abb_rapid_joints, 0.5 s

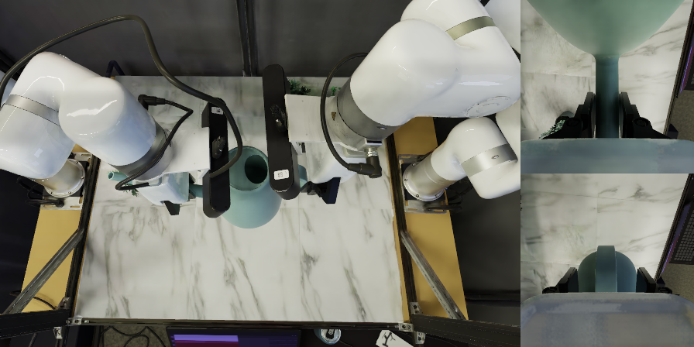R joints 20 -21 -74 -3 82 14, -121 -133 440, -2 23 -97, -100 -8 0, 65. L joints -19 -6 -84 3 83 -24, -138 84 379, 1 -10 -100, -100 -8 0, 23. Camera -316 -60 971, 33 1 -94, 1 -100 -1
T_ROB_R: MoveAbsJ [19.6,-21.1,-74.4,-3.3,81.8,14.3], vmax, fine, tool0;
T_ROB_R: g_MoveTo 64.8;
T_ROB_L: MoveAbsJ [-18.6,-5.6,-84.1,3.1,82.9,-23.6], vmax, fine, tool0;
T_ROB_L: g_MoveTo 23.1;

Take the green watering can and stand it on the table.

T_ROB_R: g_MoveTo 64.1;
T_ROB_L: MoveAbsJ [-18.4,-2.9,-91.4,3.2,87.4,-22.7], vmax, fine, tool0;
T_ROB_L: g_MoveTo 0.0;
